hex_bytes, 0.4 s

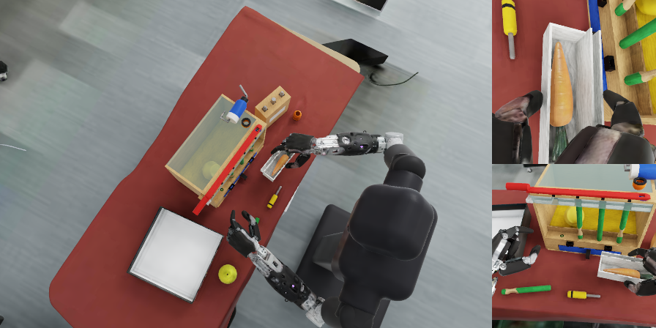R 125 1322 338, -63 75 -19, -69 -43 58, 64, tips 20 -5 141, 23 82 146, 4 36 87, -12 31 84, -31 30 83. L -23 1250 132, -16 10 98, -76 -64 -6, 34, tips 14 16 140, 13 73 146, 15 37 84, 30 31 80, 47 27 75. Camera 1409, 0 97 23, 100 0 0

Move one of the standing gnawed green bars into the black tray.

3B382B5357857E48D7D53800800800800800800800800800800800800800800800881809AD696064522897B800800800800800800800800800800800800800800800
